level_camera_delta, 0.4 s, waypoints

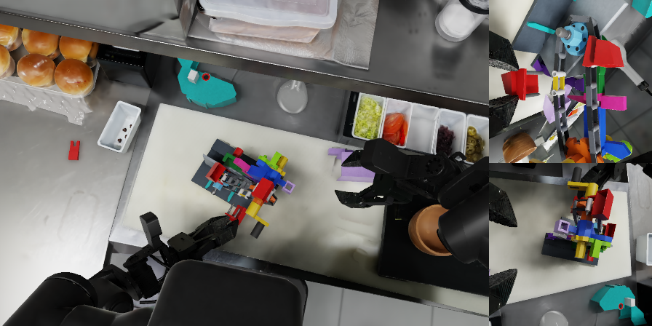R 205 829 170, -49 85 17, 31 -1 95, 55. L -30 1003 97, 79 32 52, 55 -75 -37, 31. Camera 1110, 0 97 24, 100 0 0

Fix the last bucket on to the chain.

R500500500500500500501 L504500506501500501485
